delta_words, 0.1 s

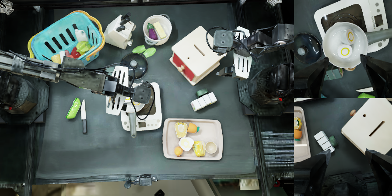R 229 721 307, -42 90 6, 13 -1 99, 61. L -74 807 228, 27 95 12, -19 18 -97, 57. Camera 935, 0 97 26, 100 0 0

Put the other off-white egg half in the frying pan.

R right 0 open 1 L left 60 down 15 away 5 tipnear 1 cw 8 tipright 7 open 1
